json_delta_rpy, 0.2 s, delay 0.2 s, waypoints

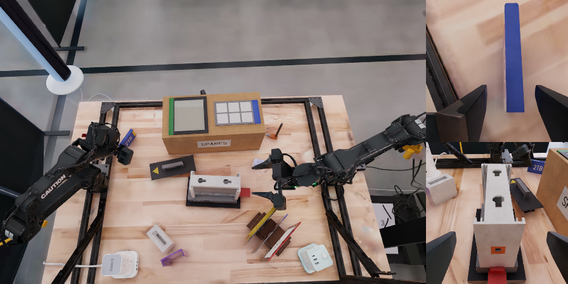R -52 -133 196, 8 90 -43, 100 -8 1, 79. L 153 376 44, 51 -28 -81, -48 -88 0, 41. Camera -291 9 1034, 41 -1 -91, -3 -100 -1

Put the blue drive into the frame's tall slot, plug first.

{"right": {"position": {"x": 0.0, "y": 0.3, "z": 0.5}, "rotation": {"roll": -0.3, "pitch": 0.5, "yaw": 0.3}, "grip": 1.00}, "left": {"position": {"x": -0.9, "y": 0.0, "z": -0.2}, "rotation": {"roll": 0.1, "pitch": 0.2, "yaw": 0.0}, "grip": 0.00}}
